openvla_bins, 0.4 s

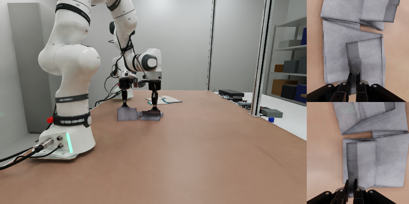R 10 37 1074, 1 97 22, 12 -22 97, 12. L -194 17 1168, 5 98 -20, 7 -21 -98, 11. Camera 340, 0 -98 -21

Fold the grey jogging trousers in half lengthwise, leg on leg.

135 45 125 126 135 130 0 128 49 105 138 154 134 0
